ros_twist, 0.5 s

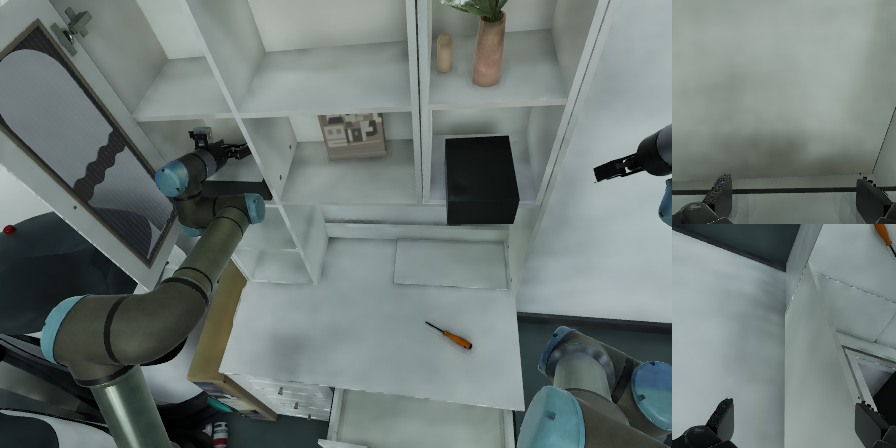R 374 -500 679, 50 -1 -87, -1 100 -1, 87. L 855 329 608, 81 -37 -45, -40 -92 3, 88. Camera -129 45 1388, 61 5 -79, -16 -97 -18

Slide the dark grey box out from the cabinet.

right_twist: {linear: {x: 0.000, y: 0.000, z: 0.000}, angular: {x: 0.00, y: 0.00, z: 0.00}}
right_gripper: {position: 0.087}
left_twist: {linear: {x: 0.042, y: -0.016, z: -0.008}, angular: {x: 0.04, y: 0.09, z: 0.00}}
left_gripper: {position: 0.088}
